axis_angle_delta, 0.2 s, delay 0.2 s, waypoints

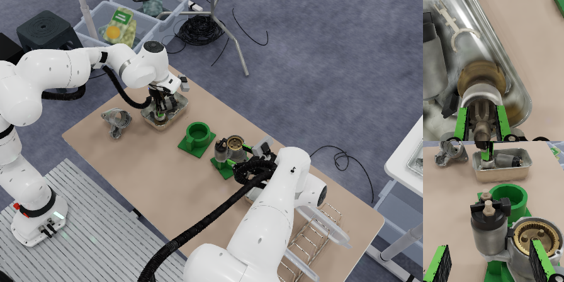R 542 -111 188, 5 93 -35, 100 -5 -1, 76. L 559 299 85, -8 4 -100, -49 -87 0, 28. Camera -37 -475 1303, 42 35 -83, 64 -77 0

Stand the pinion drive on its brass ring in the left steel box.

right position: 0.0 0.0 0.1; rotation: -0.40 -0.79 0.46 0.2
left position: 0.1 0.1 -0.3; rotation: -0.10 -0.99 0.02 0.9; gripper: 0.5
